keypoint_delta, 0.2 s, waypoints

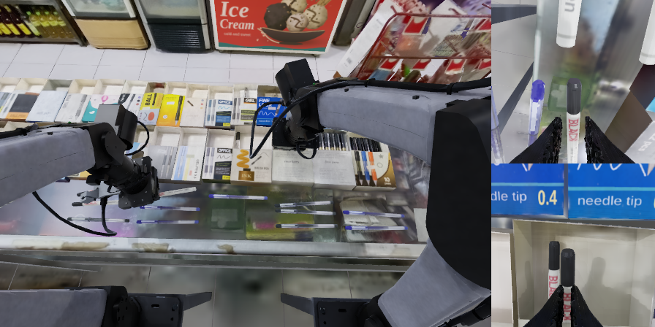R 107 524 322, -4 96 29, 100 6 -4, 8. L -213 540 193, 10 99 4, -19 -3 98, 21. Camera 558, 0 89 45, 100 0 0

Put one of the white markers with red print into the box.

R500510500492501496513502495 L499506502502502486499499495
